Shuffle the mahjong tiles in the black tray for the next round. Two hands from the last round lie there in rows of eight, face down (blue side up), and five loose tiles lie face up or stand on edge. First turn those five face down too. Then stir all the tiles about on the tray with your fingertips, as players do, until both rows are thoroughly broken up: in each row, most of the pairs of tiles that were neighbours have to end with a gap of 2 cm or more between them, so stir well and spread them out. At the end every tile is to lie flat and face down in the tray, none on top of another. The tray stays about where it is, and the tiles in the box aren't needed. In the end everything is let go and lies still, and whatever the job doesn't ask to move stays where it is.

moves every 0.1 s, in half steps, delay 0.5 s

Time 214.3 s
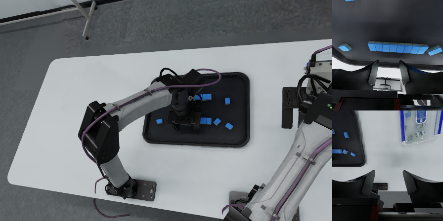C560 R540667303508587549599501484086 L449707318493600498599506484063

L491504509505502505500
L491504509505502505500
L491504509505502505500
L491504509505502505500
L493504507505502505500
L495504505
L496504503
L496504501
L496504501
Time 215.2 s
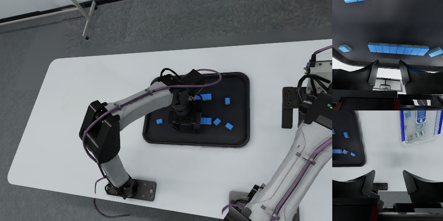C560 R540667303508587549599501484086 L449707318493600499598507484063

hold
hold
hold
L493502509500504500500
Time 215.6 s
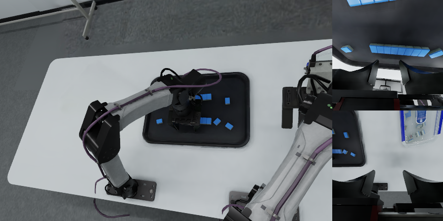C560 R540667303508587549599501484086 L449707319492600500598508484063

L488504518500508500500
L495506537505508493500
L503506552511508488500
L516504572520506481500
L526502587527506476500
L530500589529502476500
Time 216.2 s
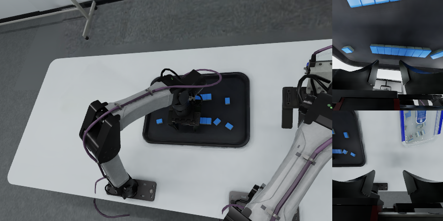C560 R540667303508587549599501484086 L448708320491600501598509483063

L532496588529500476500
L540492557523498479500
L547490530518496481500
L530492486501496496500
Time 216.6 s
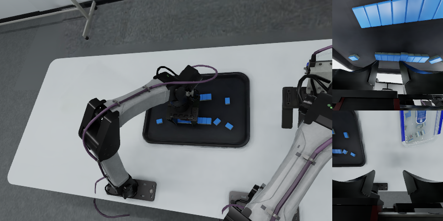C560 R540667303508587549599501484086 L448709327496600506598505480063

L509494450489496506500
L496492424480496515500
L479492408473494522500
L477490406473492524500
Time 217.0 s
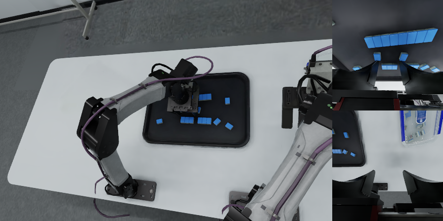C560 R540667303508587549599501484086 L451709336505599516598498481063

L479488410475492524500
L497490432484494514500
L512492452493496507500
L528494496505498493500
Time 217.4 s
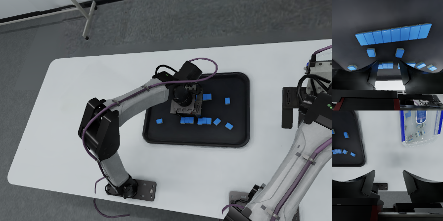C560 R540667303508587549599501484086 L453709332504599514598499481063

L540496529514500482500
L537494565523500477500
L533492590526500472500
L527490595527500474500
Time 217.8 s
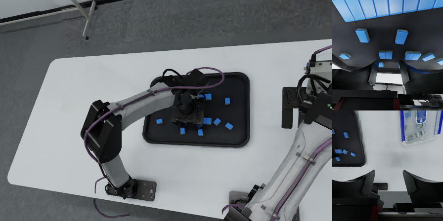C560 R540667303508587549599501484086 L453709322496600506598505481063

L527486591527498474500
L540486557521498477500
L552486527515498480500
L532492483501498494500
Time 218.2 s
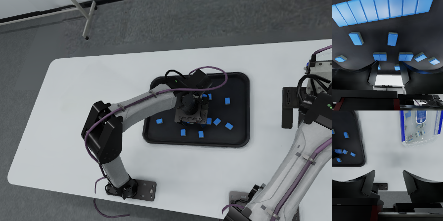C560 R540667303508587549599501484086 L457709324502599511598501480063

L512496452490496503500
L498498426482496513500
L481498410475496522500
L473494409475494524500
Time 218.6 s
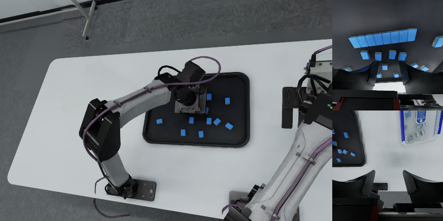C560 R540667303508587549599501484086 L459709335510597520598494481063

L472490411475494524500
L486464439486496514500
L499438464495496505500
L502422502502496498500
